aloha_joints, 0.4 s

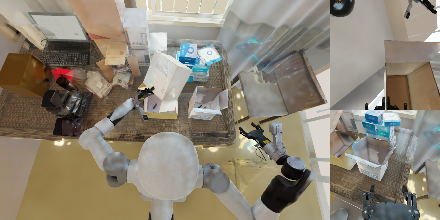R joints -69 43 108 -123 54 59 65, 256 -434 352, 76 30 -58, 37 -93 1, 69. L joints -50 46 71 -81 43 -31 69, 447 100 360, 16 -66 74, 32 -67 -67, 3. Camera 80 10 1119, 30 2 -95, 7 -100 0
[-0.878, 0.802, 1.243, -1.422, 0.744, -0.541, 1.210, 0.04, -1.196, 0.752, 1.889, -2.153, 0.948, 1.021, 1.137, 1.00]

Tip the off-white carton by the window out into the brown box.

[-0.855, 0.966, 1.186, -1.693, 0.436, -0.542, 0.819, 0.00, -1.196, 0.752, 1.889, -2.153, 0.948, 1.021, 1.137, 1.00]
